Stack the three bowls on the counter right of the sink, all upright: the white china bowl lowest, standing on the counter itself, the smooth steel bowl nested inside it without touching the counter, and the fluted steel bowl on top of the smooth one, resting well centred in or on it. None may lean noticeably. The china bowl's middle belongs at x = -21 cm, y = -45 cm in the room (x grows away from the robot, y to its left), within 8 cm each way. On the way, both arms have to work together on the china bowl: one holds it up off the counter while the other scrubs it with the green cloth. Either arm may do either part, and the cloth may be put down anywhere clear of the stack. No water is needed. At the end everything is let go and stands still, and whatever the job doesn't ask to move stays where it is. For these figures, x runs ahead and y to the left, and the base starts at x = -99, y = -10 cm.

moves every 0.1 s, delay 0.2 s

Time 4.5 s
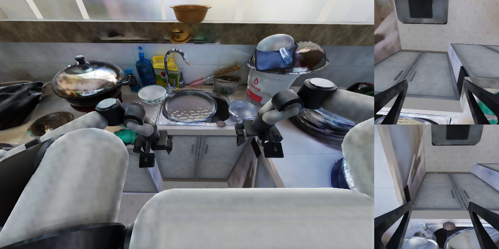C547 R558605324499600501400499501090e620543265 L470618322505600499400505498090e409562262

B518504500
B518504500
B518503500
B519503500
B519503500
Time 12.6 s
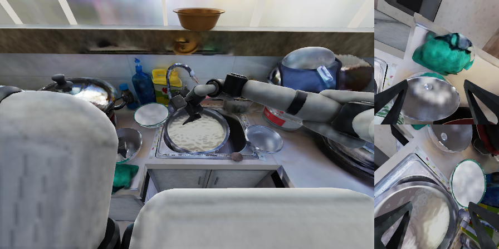C546 R481597354443582506445457572090e585544301 L433608307500600500410500457090e414505243

R467514505507509488500e452475516
R477513506509508487500e454476511
R485510508511507487500e458478507
R491506509511506488500e464481503
R494503508510505490500e470485501
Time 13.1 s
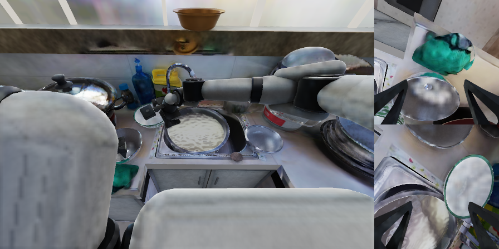C546 R470605357463590523448459575090e566535308 L433608307500600500410500457090e414505243

R497501506509503493500e478489500
R498500504505501496500e487493500
R499500502e494497500
hold
hold
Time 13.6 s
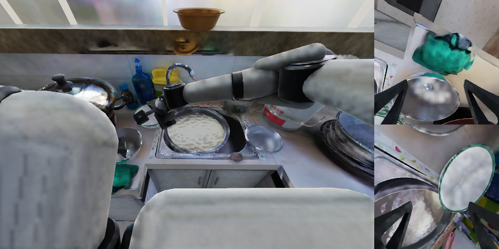C546 R468605360473590535448456573090e555530308 L433608307500600500410500457090e414505243

hold
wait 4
R500504502500501499461 L499504499500500500476
R499508504500501500461 L497508498500500500476
R496513505500500500476 L496516497500500499488
R495518507 L496521497
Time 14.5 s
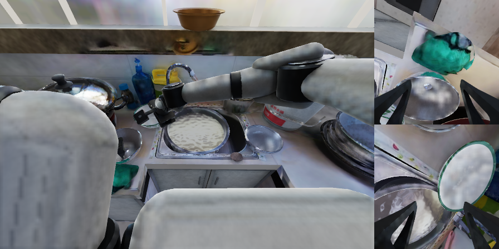C546 R469607362475590535448457574050e554531308 L432609308499600501410500457063e414506244

R493520507 L496524495
R492520506 L496523496
R492520506 L496523495
R492519505 L497522496
R494512502 L499515496
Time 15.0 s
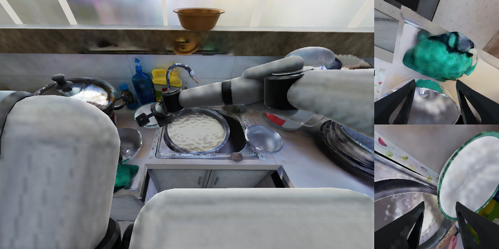C546 R467616366476590535449457574050e549536309 L429620306500600501410500457064e412510246

R494510501 L499513497
R494509503 L500512498
R495510503 L500513498
R495508502 L501511497
R495505500 L500507498
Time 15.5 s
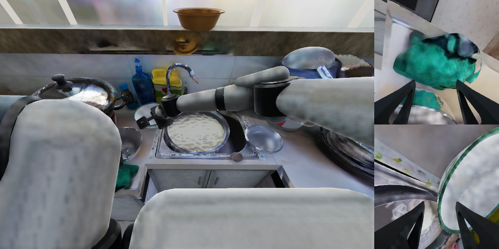C546 R466622368476590535448457574050e546540309 L429625306500600501410500457064e411514248

R495504500 L500506498
R496504501 L500506498
R496505501 L500507498
R496505501 L500507498
R496504501 L500508498
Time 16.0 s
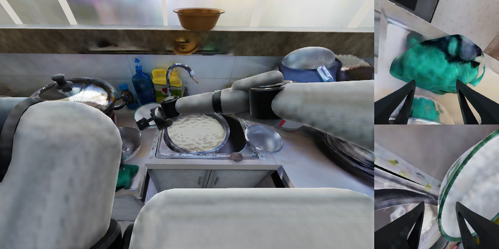C546 R465624368476590535448457574050e545542309 L429627306500600501409500457064e411515249

R496503501 L500507498
R497501500 L501506497
R497500499 L501505497
R497499500 L501505497
R498500500 L501505497
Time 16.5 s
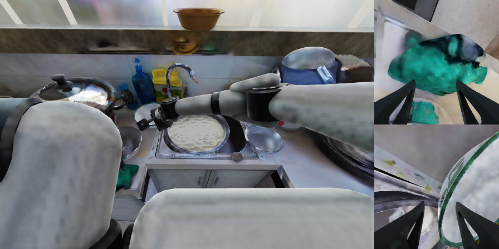C546 R465625369476590535448457574050e544543308 L428628306500600501410500457065e410516249

R497499499 L501505497
R498499500 L501505497
R499500500 L501505497
L501505496
L501505496
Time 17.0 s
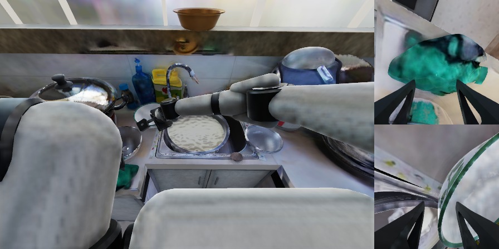C546 R464625369475590535448457574050e544543308 L428628306500600501410500457065e410516249

L501505497
L501505496
L501505496
L501505496
L501505496
L501505496
R500500500500500500460 L501505496
R500500500500500500460 L501505496
R500500501500500500465 L501505496
R500500501500500500486 L501504496
R501501498499500500495 L501504496
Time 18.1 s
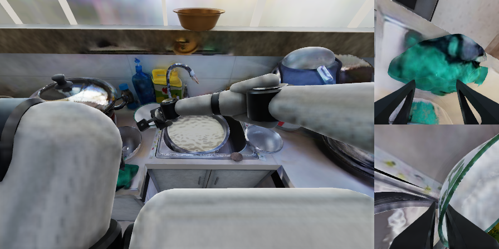C546 R464625369474590536448455573007e544543308 L428628306500600501410500457065e410516249

R501501498499500500495 L501505496
R501501499500500500495 L501505496
L501505496
L501505496
R504494500500499500495 L501504496
R507487499500497500495 L501505496
R516482498500491500495 L501505496
R523477500502485500495 L501504496
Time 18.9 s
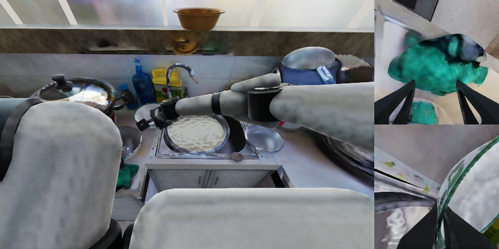C546 R466624367473591533445458572007e549540308 L428628306500600501410500457065e410516249

R528474503503484500495 L501504496
R531472505503485500495 L501505496
R525475502504484501495 L501505496
R520477499504483501495 L501504496
R516479497503483501495 L501504496
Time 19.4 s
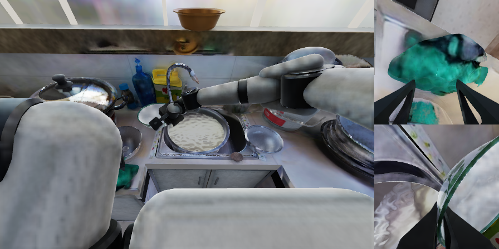C546 R479616364466591523426459554007e562532307 L428628307500600501410500457065e410516249

R513478496503483502495 L501504496
R512478496503483502495 L501504496
R512478496503484502495 L501505496
R510475497503484503495 L501505496
R509473498503484503495 L501504496
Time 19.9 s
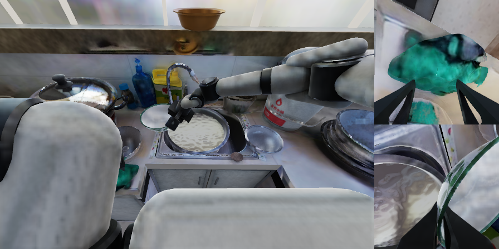C546 R486611358462592511414460531007e569526305 L428628307500600501410500457065e410516249

R507470496502484503495 L501504496
R508468496502484503495 L501504496
R505470497503487503495 L501505496
R502473499503490504495 L501505496
R498481501502494504495 L501505496
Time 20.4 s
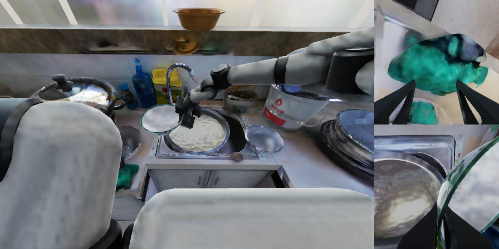C546 R492602353460592500409460504007e573522303 L428628307500600501410500457065e410516249

R495486503501498503495 L501504496
R495490505501501503495 L501504496
R494490504501500503495 L501505496
R493489503501500503495 L501504496
R493489503501500503495 L501504496
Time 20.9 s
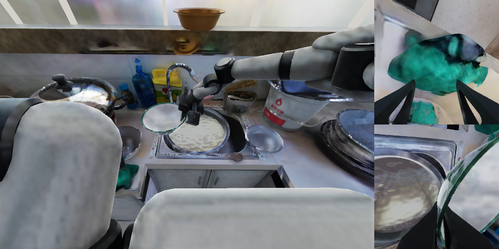C546 R494600352459591498409459499007e573520303 L428628307500600501410500457065e410516249

R495491503 L501505496
R496494501 L501505496
R498498500 L501504496
L501504496
L501505496
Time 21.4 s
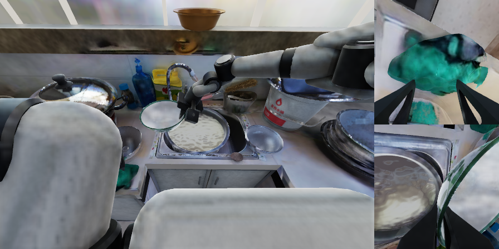C546 R492597353457590499410457499007e573520303 L428628307500600501410500457065e410516249

L501504496
L501504496498500500460
L501504496498500500460
L504505495498500499460
L505505495499500498468
L505506494498500498477
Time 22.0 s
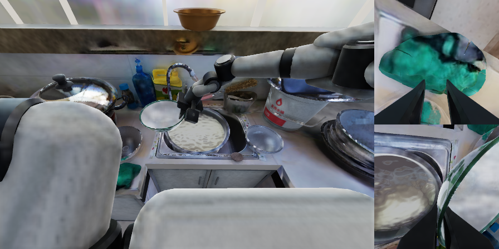C546 R492597353457590499410457499007e573520303 L427628307499600502410500457025e410516249

L505506494498500499477
L505506493498500499477
L505506494
L504506494
L505495493
L505484493
L503465495498500499480
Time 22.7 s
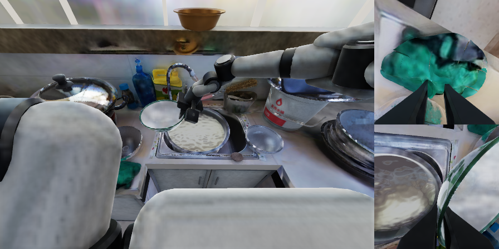C546 R492597353457590499410457499007e573520303 L428628307499600502410500457022e411514248

L499453496499500500492
L499445502501500501493
L500444505501499501493
L506446508504502502493
L509447511507506503493
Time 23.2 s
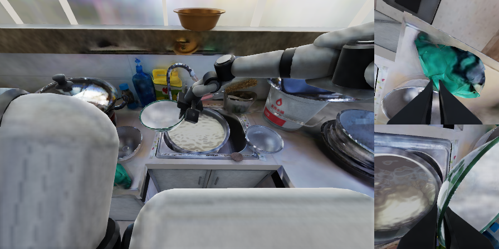C546 R492597353457590499410457499007e573520303 L430607306501600500410501457009e415504242

L515449514509508503493
L516451518510508504493
L518453518510508504493e503497485
L519453518510508504493e501501487
L521451521511509503493
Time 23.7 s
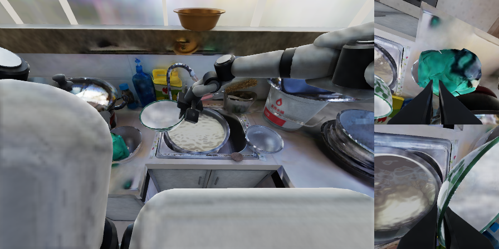C546 R492597353457590499410457499007e573520303 L436582314496599516405501468009e419497234

L520451521511509503493
L516460516509507503493
L514469512507506503493
L509484505503504502493
L505495501
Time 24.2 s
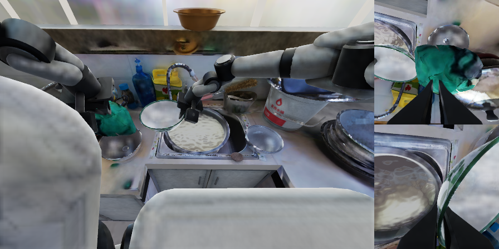C546 R492597353457590499410457499007e573520303 L444560324494594533402500480009e420497231

L502501498
L502501498
L501501498
L501501498
L501500498
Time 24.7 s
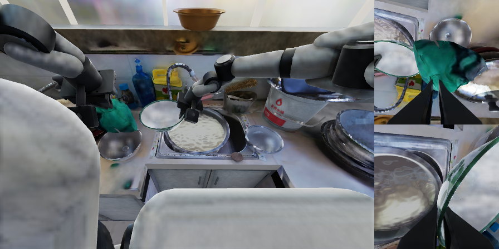C546 R492597353457590499410457499007e573520303 L445560324493594534402500481009e419497231

hold
hold
hold
hold
hold
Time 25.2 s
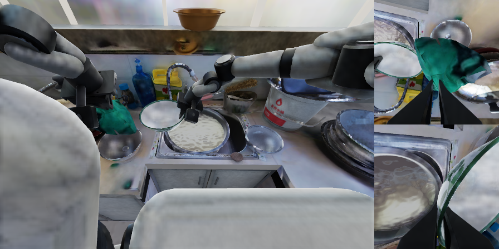C546 R492597353457590499410457499007e573520303 L445560324494594533402500481009e419498232

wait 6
L501501503500501499493e499501503
L504502509499503499493e495506512
L507504517498505499493e490512524
L512506525498507498493e487518536
L520508530498509496493e488522544
L526509534497511496493e490527551
L530512535496511495493e494531556
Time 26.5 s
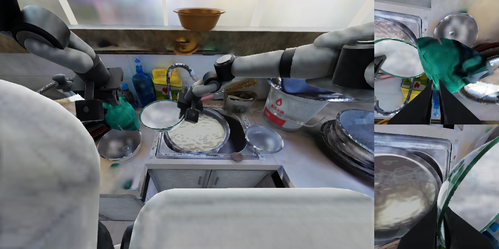C546 R492597353457590499410457499007e573520303 L449561332499595531400501491009e416504244

L536515533496511494493e500533557
L540513531496512494493e505532553
L539511527497511494493e510530548
L536510522497509495493e511526539
L530508515498507496493e511520529
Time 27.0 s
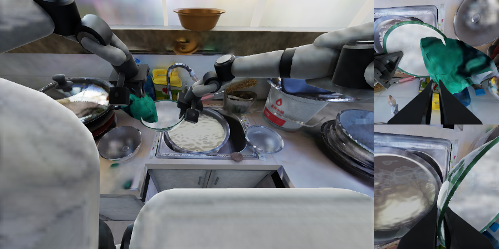C546 R492597353457590499410457499007e573520303 L466567350512596524401510511009e415518269

L518505509499504497493e507512517
L507503503e503505506
L499502502
L498501502
L498501502
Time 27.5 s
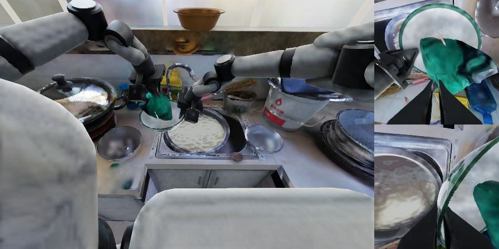C546 R492597353457590499410457499007e573520303 L474568352517596522402514517009e418524278

L498501501
L498501501
hold
L497514500497501500493
L495529500494502501493
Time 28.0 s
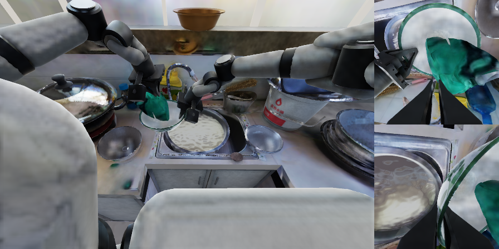C546 R492597353457590499410457499007e573520303 L473569353517596521402514517009e418525279

L494539500493503501493
L496539499493504501493
L497539499493504501493
L497537499493504501493
L498525487496502500493
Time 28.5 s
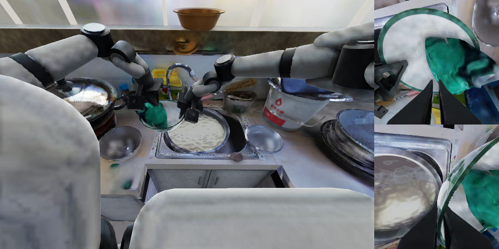C546 R492597353457590499410457499007e573520303 L470584353516598511403514520009e419531281

L498513477
L507505478
L514505486
L522507495
L524507502
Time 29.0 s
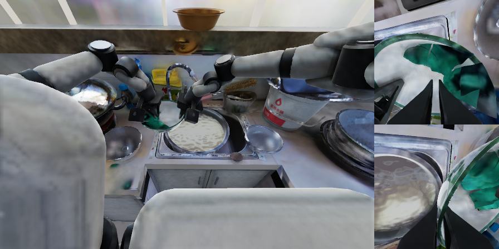C546 R492597352457590498410457499007e573520303 L471590347516598509403514520009e418535281

L520504514
L514501523e520502523
L504501525e520500522
L499501525
R499499499 L491500520
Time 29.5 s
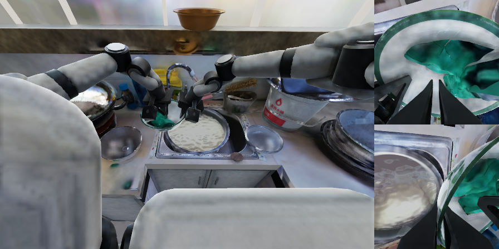C546 R493597354457590500410457500007e573520303 L478592355515599508403514520009e423537287

R499499498 L485499514
R499499498 L481499503
R499499498 L480502494
R499499498 L483505482
L484506475
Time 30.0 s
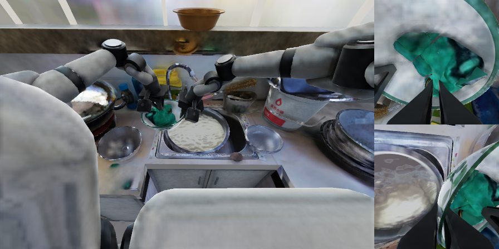C546 R493597353457590499410457499007e573520303 L471591358517598508404515522009e424537288

R501500503 L493507472
R501500503 L502507471
R501500503 L513507477e492492488
R502500503 L520507483e498494495
R502500503 L522505495
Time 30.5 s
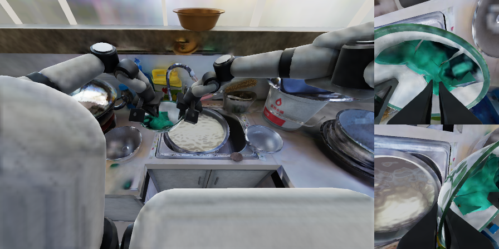C546 R491597352457590498410457498007e573520303 L471593347516598509403514521009e419537282

R501500503 L523503504
R501500502 L521502514
L518502520
R498499498 L505502524
R497499497 L498501525
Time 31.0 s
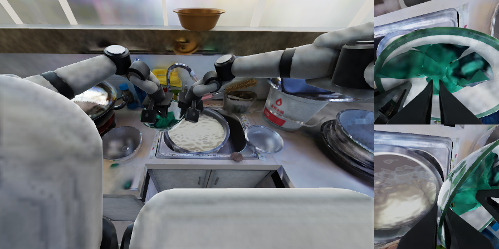C546 R493597354458591500409458500007e573520303 L478593353516598508403514520009e422537286

R497499497 L488501520
R497499497 L482500515
R497499497 L480500503
R498500497 L478501494
R499501497 L481502482
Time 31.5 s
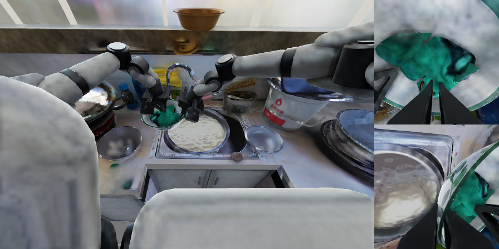C546 R493597354457590500410457500007e573520302 L473593360517598507404515522009e426538290

L484504475
R503502503 L495504471e482488477
R503502503 L502505471e485487479
R503501503 L511503477
R504501504 L518504483
